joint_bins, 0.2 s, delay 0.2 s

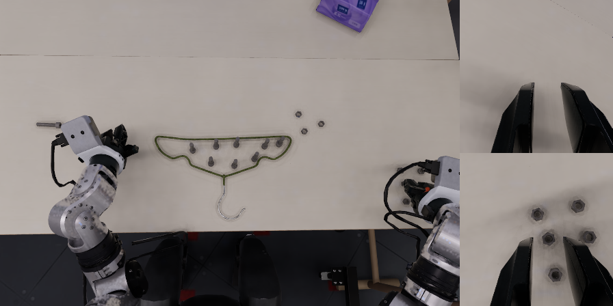R joints -26 -45 -18 15 3 70 39, 325 -364 44, 58 -3 -82, -7 -100 -1, 25. L joints -20 4 35 -25 -44 74 31, 333 247 67, 79 15 -59, 42 -84 35, 22. Camera 151 24 719, 26 -1 -97, 15 -99 5

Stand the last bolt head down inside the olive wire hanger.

128 128 128 128 128 128 128 77 107 125 148 143 136 124 149 70
